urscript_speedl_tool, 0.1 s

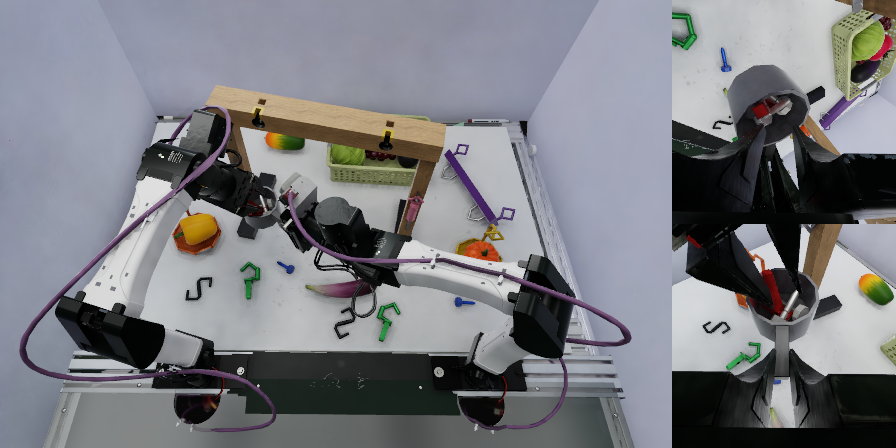R -96 706 422, -76 27 59, 61 -3 79, 14. L -154 685 460, 17 89 43, 40 -46 80, 30. Camera 944, 1 86 51, 100 -1 0

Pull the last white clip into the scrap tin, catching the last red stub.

speedl(in_tool([-0.090, -0.066, -0.045, -0.19, 0.20, 0.12]), a=5) # right
rq_move(255) # right
speedl(in_tool([-0.006, 0.002, -0.111, 0.18, 0.00, 0.00]), a=5) # left
rq_move(175) # left
